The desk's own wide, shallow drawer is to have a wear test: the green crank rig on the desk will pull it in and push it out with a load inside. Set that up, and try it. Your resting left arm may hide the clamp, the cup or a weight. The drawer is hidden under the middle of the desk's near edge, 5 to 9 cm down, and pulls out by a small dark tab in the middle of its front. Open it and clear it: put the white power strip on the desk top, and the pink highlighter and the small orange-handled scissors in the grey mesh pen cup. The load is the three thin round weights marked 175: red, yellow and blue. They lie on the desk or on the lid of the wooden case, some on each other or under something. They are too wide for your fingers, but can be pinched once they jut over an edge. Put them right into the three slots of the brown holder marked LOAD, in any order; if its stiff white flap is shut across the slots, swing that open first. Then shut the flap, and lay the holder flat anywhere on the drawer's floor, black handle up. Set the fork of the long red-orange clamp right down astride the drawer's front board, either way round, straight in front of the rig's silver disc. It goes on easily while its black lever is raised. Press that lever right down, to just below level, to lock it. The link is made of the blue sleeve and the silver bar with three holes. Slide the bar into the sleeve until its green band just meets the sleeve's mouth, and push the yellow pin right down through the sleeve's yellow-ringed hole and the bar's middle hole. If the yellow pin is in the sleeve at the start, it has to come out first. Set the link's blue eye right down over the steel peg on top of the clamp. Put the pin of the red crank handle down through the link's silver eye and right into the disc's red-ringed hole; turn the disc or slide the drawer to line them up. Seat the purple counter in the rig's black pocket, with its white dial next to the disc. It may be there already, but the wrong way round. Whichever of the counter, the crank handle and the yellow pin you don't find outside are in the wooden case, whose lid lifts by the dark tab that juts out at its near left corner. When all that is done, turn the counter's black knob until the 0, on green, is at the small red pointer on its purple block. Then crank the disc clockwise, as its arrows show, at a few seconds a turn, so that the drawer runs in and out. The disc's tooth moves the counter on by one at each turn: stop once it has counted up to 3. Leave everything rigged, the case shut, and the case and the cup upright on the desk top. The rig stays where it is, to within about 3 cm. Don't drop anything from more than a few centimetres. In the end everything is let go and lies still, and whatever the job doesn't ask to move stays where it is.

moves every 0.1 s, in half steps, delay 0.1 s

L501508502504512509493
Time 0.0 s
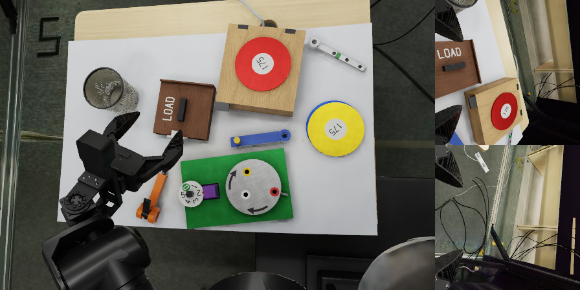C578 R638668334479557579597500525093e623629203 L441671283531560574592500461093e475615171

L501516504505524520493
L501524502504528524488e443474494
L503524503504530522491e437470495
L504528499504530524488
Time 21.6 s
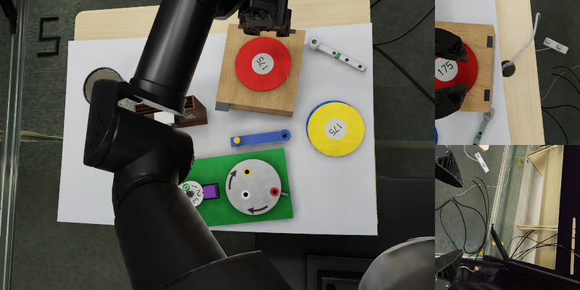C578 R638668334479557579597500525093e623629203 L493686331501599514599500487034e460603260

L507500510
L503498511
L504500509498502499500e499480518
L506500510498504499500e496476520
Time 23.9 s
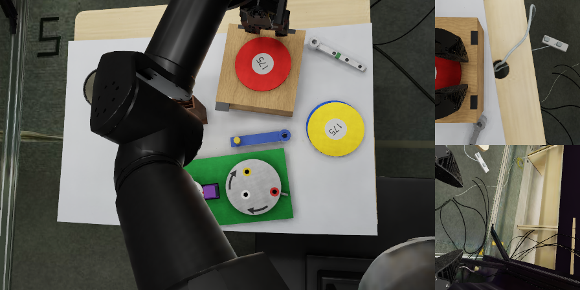C578 R638668334479557579597500525093e623629203 L494697335502599513599500483034e463600266

L498510499e497494503
L492508500
L490506499
L490506497
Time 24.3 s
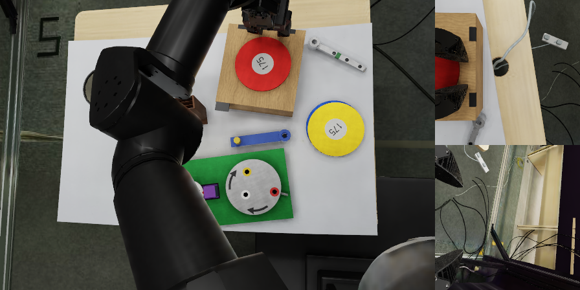C578 R638668334479557579597500525093e623629203 L495697335503599514598499483034e463599266

L490506497
L492506498
L492506498
L490506497
L490506497
L492506498
L492506498
L490506497
L490506497
L492506498
L492506498
L490504497
L490500497
L491502489
L491502481
L492502477
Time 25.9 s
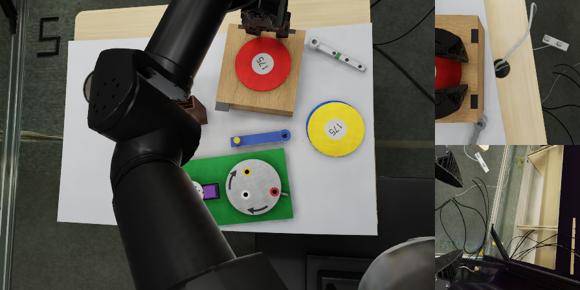C578 R638668334479557579597500525093e623629203 L494697333502599514599500483034e462600265

L492502475
L494502476
L492502477
L492502477
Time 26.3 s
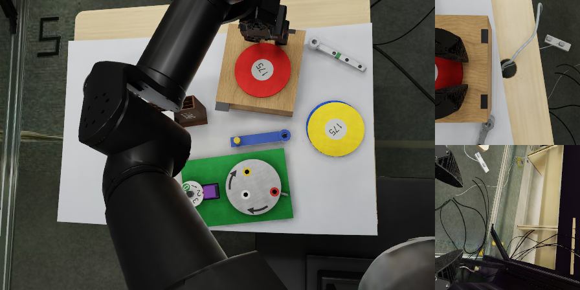C578 R638668334479557579597500525093e623629203 L493697329502599514599500483034e459601261

L492502475
L492502475
L492502475
L492502477
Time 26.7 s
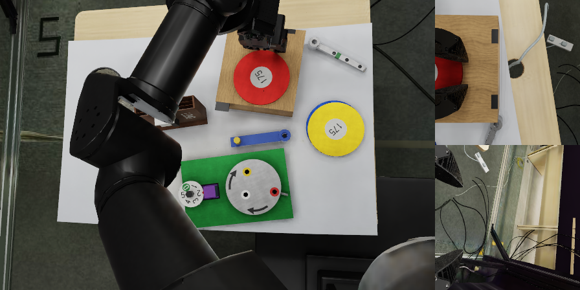C578 R638668334479557579597500525093e623629203 L493697325502599514599500483034e456602257

L492502475
L492502475
L492502475
L492502477
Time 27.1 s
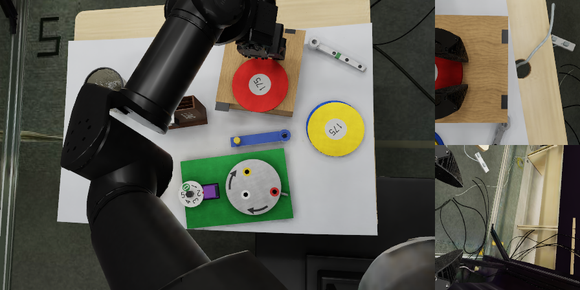C578 R638668334479557579597500525093e623629203 L492697321502599514599500483034e453603254

L493502479
L494502484
L494502490
L495502488
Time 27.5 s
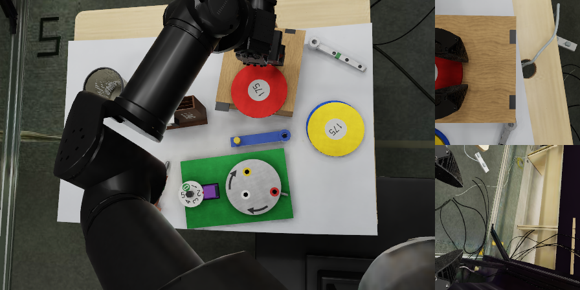C578 R638668334479557579597500525093e623629203 L491697318502599514599500483034e451603252

L494502486
L494502486
L494502486
L494502490
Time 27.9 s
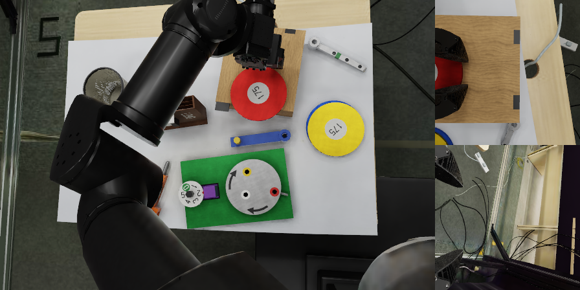C578 R638668334479557579597500525093e623629203 L491697316502599514599500483034e450603250

L495502495
L497502495
L497502495
L497502495
L497502495
L497502495
L497502497
L497502497
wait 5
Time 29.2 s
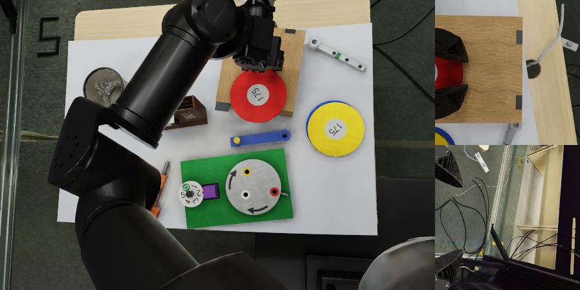C578 R638668334479557579597500525093e623629203 L491697316502599514599500483034e449602250

L499462498501502502500
L499424496503504505500
L501432498512516510500
L500460492519526514500
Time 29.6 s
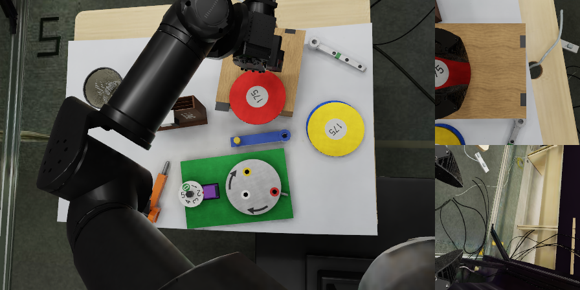C578 R638668334479557579597500525093e623629203 L490688314498599516597505478034e446601248

L504480472518530516500
L503484466516530517500
L503484466516530517500
L503484468518530518500
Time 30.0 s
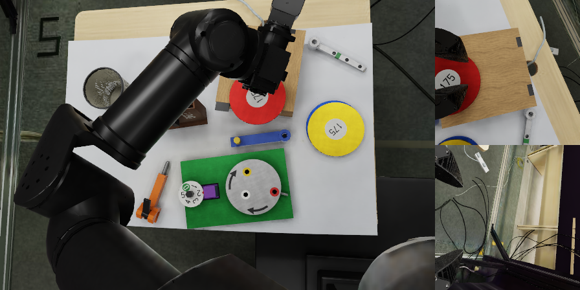C578 R638668334479557579597500525093e623629203 L489685308490595529589521460034e441599242

L503488466518532518500
L506490464516532517500
L506492462516530517500
L506494464516530517500
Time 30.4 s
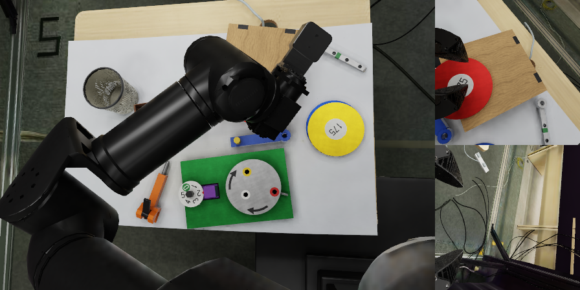C578 R638668334479557579597500525093e623629203 L488683300485588546572541444034e437597236

L505498460516530517504
L505500460516530517500
L506506458514530516500
L506508458514530516500
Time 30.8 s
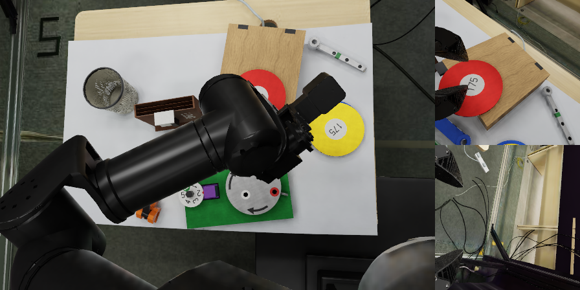C578 R638668334479557579597500525093e623629203 L488683294485579560552558437037e434597231

L506512458514530518500
L506516456514530518500
L506518456514530516500
L505520454512530516500
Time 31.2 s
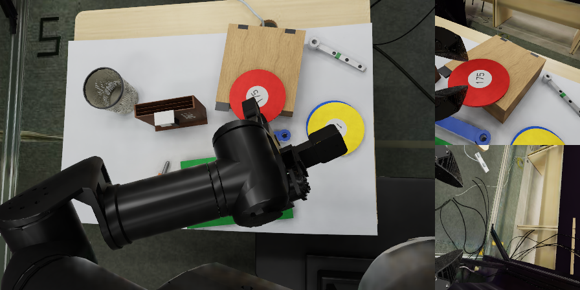C578 R638668334479557579597500525093e623629203 L487685287488570571532570436037e433596228

L504520457510528515500
L503518466509522513500
L501514475509518511500
L503508488505510505500
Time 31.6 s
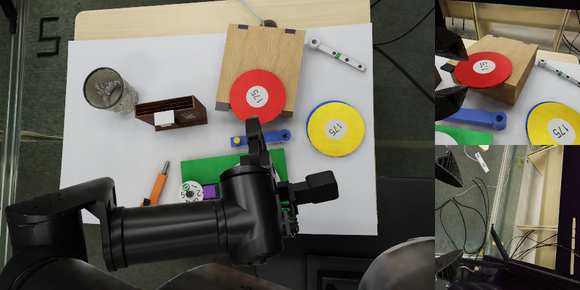C578 R638668334479557579597500525093e623629203 L487688280493563578513578438037e433597226

L505506491503508503500
L507502498507510504500
L505506491505508505500
L506504493505508504500
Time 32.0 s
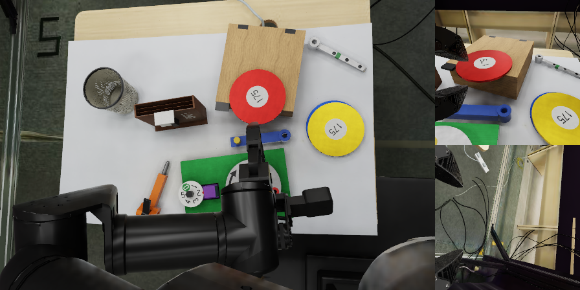C578 R638668334479557579597500525093e623629203 L487690278496560580506580440037e433597225

L507502496505508504500
L504504493505508504500
L505502497505508504500
L504502499
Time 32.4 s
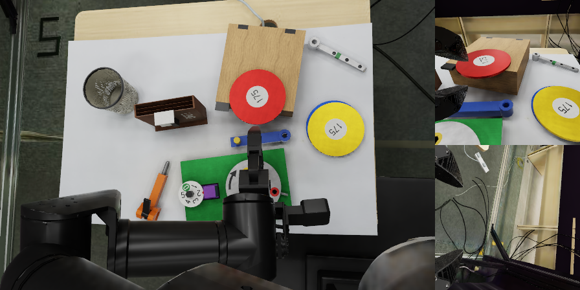C578 R638668334479557579597500525093e623629203 L487691276498558581500581442037e433598225

L507498506
L506496508e502504492
L506498508e500504492
L505498504
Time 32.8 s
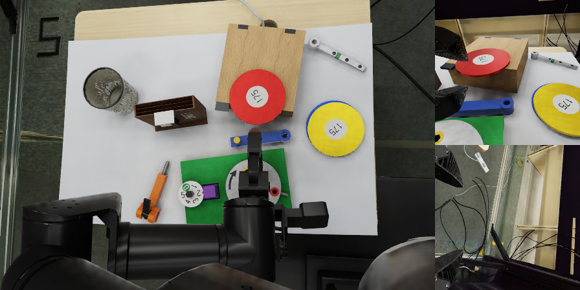C578 R638668334479557579597500525093e623629203 L487691275498558581500581442037e434598224

L504496507
L504496507
L504496507
L504496507
L504496507
L505496505
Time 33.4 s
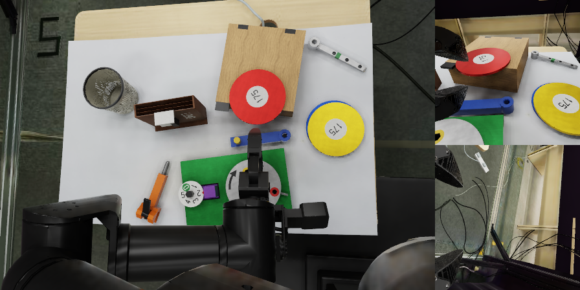C578 R638668334479557579597500525093e623629203 L487691276498558581500581442037e434598224

L503498503
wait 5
L500516515
L499530525
L496528522
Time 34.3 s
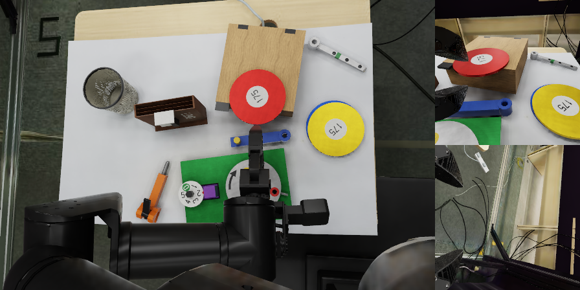C578 R638668334479557579597500525093e623629203 L488694279499557582500582443037e435599225

L497522518
L499516518
L498512520502500499500
L500510515
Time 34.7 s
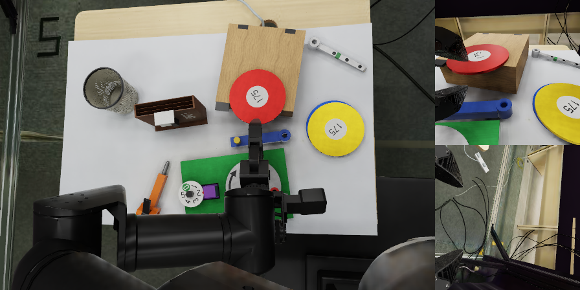C578 R638668334479557579597500525093e623629203 L488697283499557582501582443037e436600226

L497508510
L499504510
L499502510
L501502511
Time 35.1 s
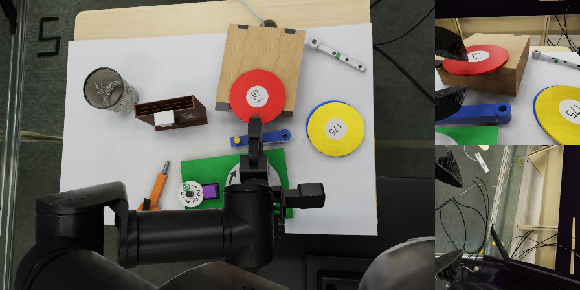C578 R638668334479557579597500525093e623629203 L487698285499557582501582443037e436601227

L501502511
L499502510
L498502506500500500462
L499502502498500499462
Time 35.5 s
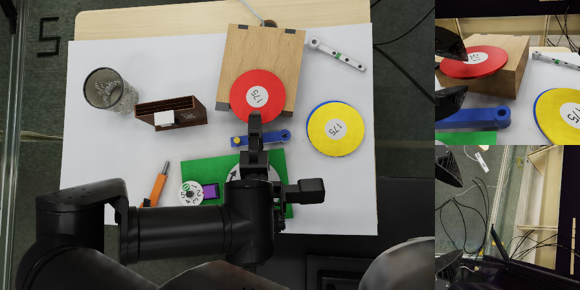C578 R638668334479557579597500525093e623629203 L487698287499557582501582443027e436601228

L500502500498500501473
L499502496498500501484
L499504496498500499484
L499504496498500499484
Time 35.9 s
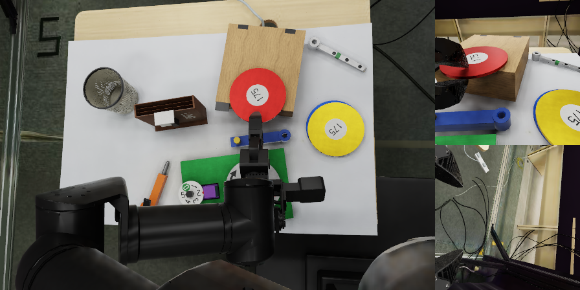C578 R638668334479557579597500525093e623629203 L487697287499556583501583444017e436600228

L499504496
L499504496
L499504496
L499504496
L499504496
L499504496
L499504496
L499504496
L499504496
L499502496
L499502496
L499502496
L499502496
L499502496
L499502496
L499502498
L499502498
L498478499
L499452504
L500428516
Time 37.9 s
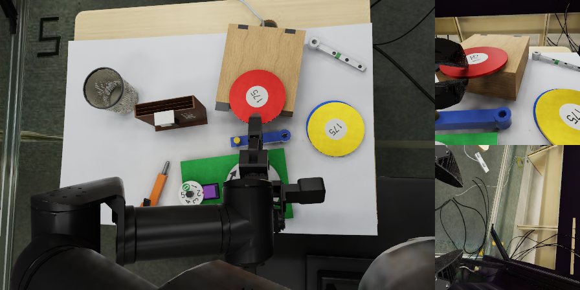C578 R638668334479557579597500525093e623629203 L487693286499559581500581441013e434597228

L500414529506500500486
L495398540505500497488
L488384549503498497491
L460386555495496488494
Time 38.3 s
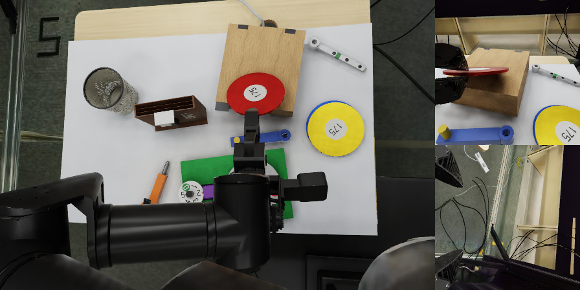C578 R638668334479557579597500525093e623629203 L485677289500564577503577436005e427581225

L439394555487494480500
L413392559485492481500
L411392558485492479500
L429400559492500485496
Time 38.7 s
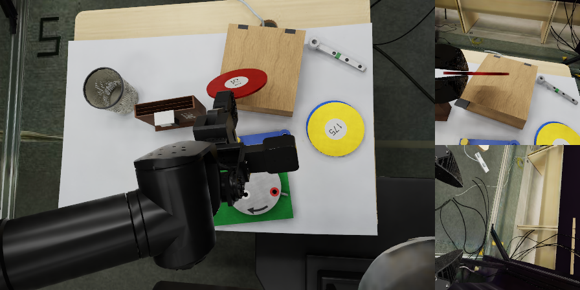C578 R638668334479557579597500525093e623629203 L473663293509576564518562424005e420559218

L447412556496506491496e507402452
L485436539501520498496e508436479
L508452529505532505496
L490464512488516507496
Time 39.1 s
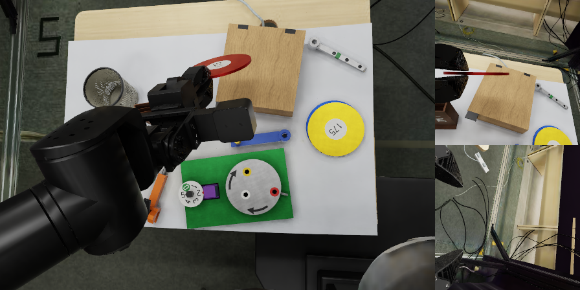C578 R638668334479557579597500525093e623629203 L470652297520580557509557418005e421542209

L452464509476498512496
L432454518475494514496
L431454518476496512496
L424456518475496514496
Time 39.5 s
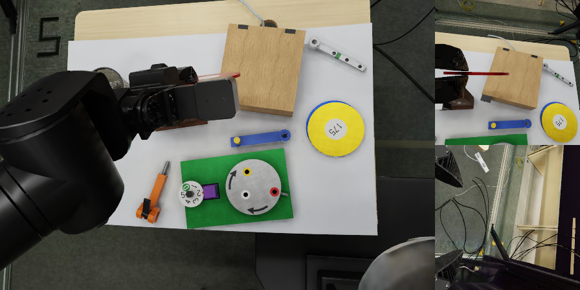C578 R638668334479557579597500525093e623629203 L460648293513593534508533406005e421539208

L425458516475494514496
L431460518476494512496
L435464517476496512496
L456472523489498509496
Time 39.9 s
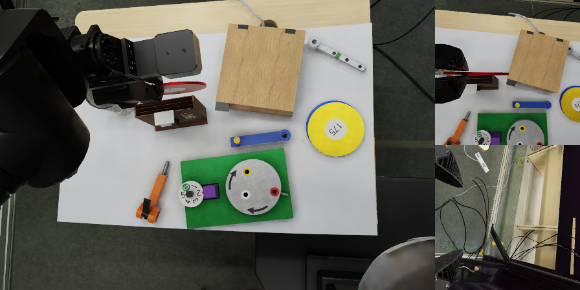C578 R638668334479557579597500525093e623629203 L445643290504599510510509401005e421539211

L465488521490496507496e499508527
L462498510485496508496
L466498517492498506496
L484506520
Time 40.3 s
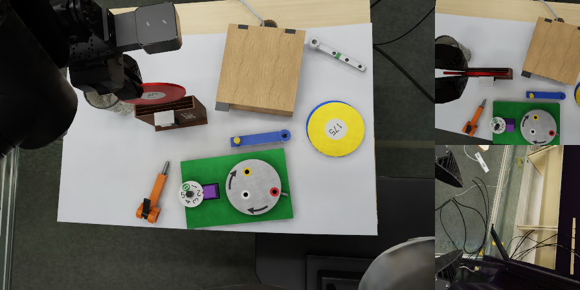C578 R638668334479557579597500525093e623629203 L438643290501600498512498401005e421542216

L492512521
L497514518
L496512515
L496508515
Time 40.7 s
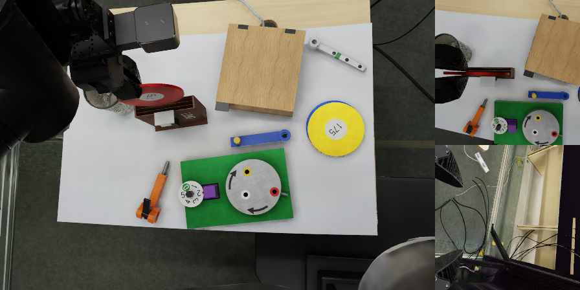C578 R638668334479557579597500525093e623629203 L438646290501600498512498401005e420544217

L495506517
L497506518
L497506518
L497506518
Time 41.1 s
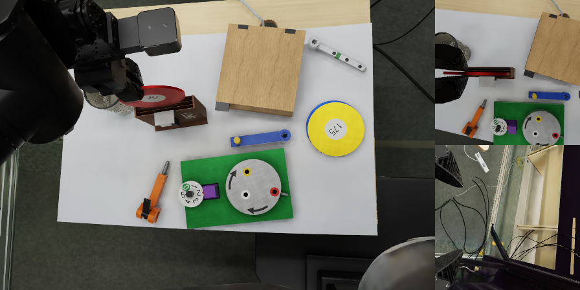C578 R638668334479557579597500525093e623629203 L438648290501600498512498401005e420545218

L495500517
L495496517
L495494517506500502496
L497494518506500502496
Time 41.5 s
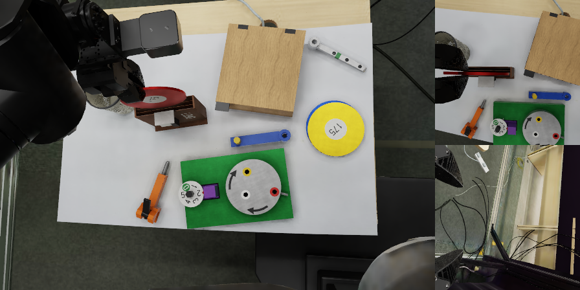C578 R638668334479557579597500525093e623629203 L438649290501600498512497401005e420545218

L497494518506502502496
L497494518506502502496
L495492517505500504496
L495492517505500504496
L498492520506502502496
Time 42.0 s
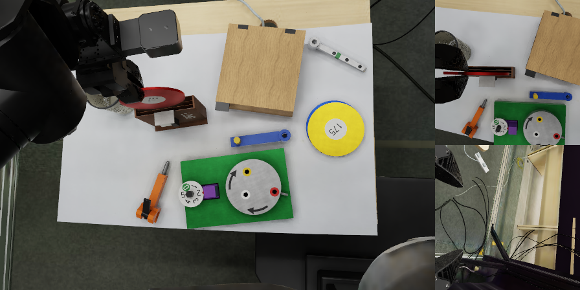C578 R638668334479557579597500525093e623629203 L437649290500600497513497401005e420546218

L501494519506502500496
L499494518508502502496
L495492517508502502496
L495492517506502502496
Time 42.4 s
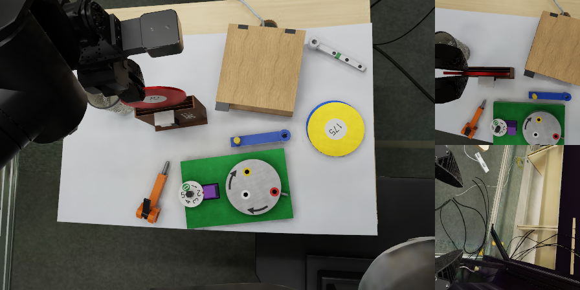C578 R638668334479557579597500525093e623629203 L438649290500600498512498401005e420546218

L495492517
L496492520506500502496
L496492520506500502496
L496492520508500502496
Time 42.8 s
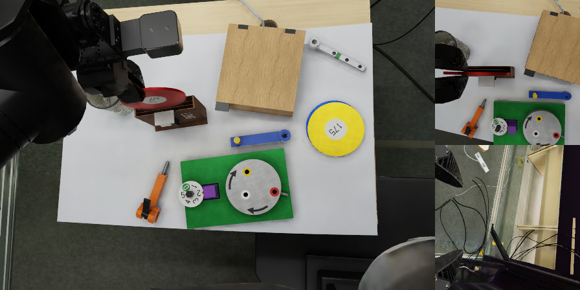C578 R638668334479557579597500525093e623629203 L438649290501600497512497401005e420545218

L496494520508502502496
L497494518506502502496
L495492517
L495492517506500502496
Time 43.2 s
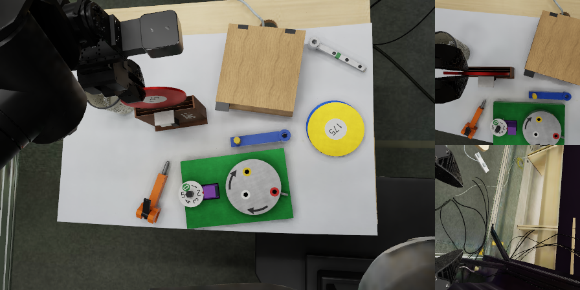C578 R638668334479557579597500525093e623629203 L438649290501600497512497401005e420546218

L497492518506500502496
L497492518506502502496
L496492520508502502496
L496492520508500502496
L495492517505500504496
L497492518506502502496
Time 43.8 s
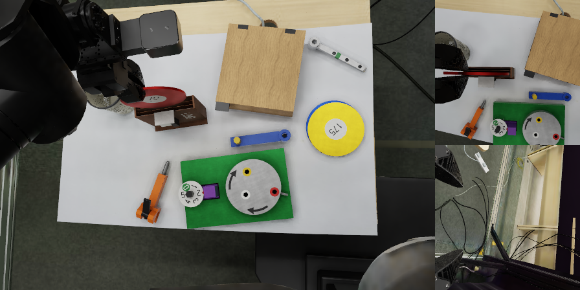C578 R638668334479557579597500525093e623629203 L437649290500600497513497401005e420546218

L498492520506502502496
L497494518506500502496
L496494520508500502496
L497492518508502502496
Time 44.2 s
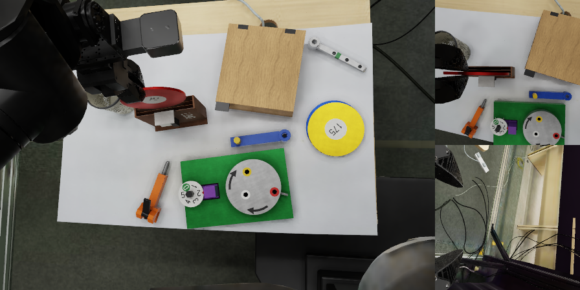C578 R638668334479557579597500525093e623629203 L438649290500600498513498401005e420546218

L498492516506502502496
L495492517
L497492518
L497492518
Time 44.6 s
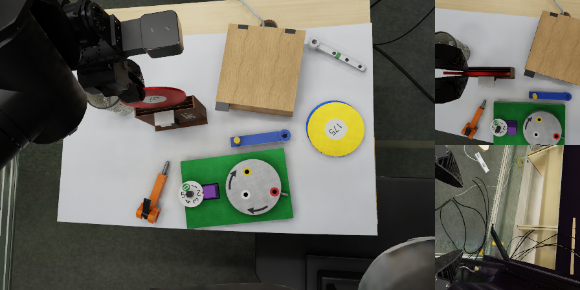C578 R638668334479557579597500525093e623629203 L438649290500600497512497401005e420546218

L497492518506500502496
L493498525508500502496
L491502533512500503496
L492502529510500503496
